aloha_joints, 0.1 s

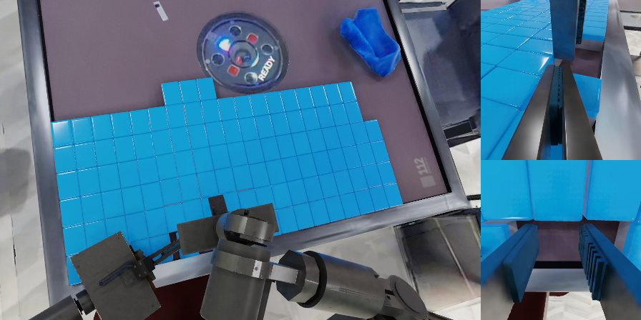R joints 151 -104 30 66 48 -108 -117, 372 -108 41, 0 1 -100, 4 -100 -1, 31. L joints -80 -96 129 -104 -37 44 51, 356 -32 42, 33 -88 -33, -94 -35 -1, 0. Camera 386 -45 653, 18 -21 -96, -18 -97 18
[-1.400, -1.677, 2.256, -1.818, -0.645, 0.763, 0.895, 0.00, 2.638, -1.810, 0.524, 1.160, 0.830, -1.879, -2.048, 0.42]

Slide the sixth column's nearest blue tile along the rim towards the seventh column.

[-1.405, -1.715, 2.271, -1.804, -0.590, 0.788, 0.859, 0.00, 2.653, -1.813, 0.536, 1.166, 0.842, -1.901, -2.042, 0.41]
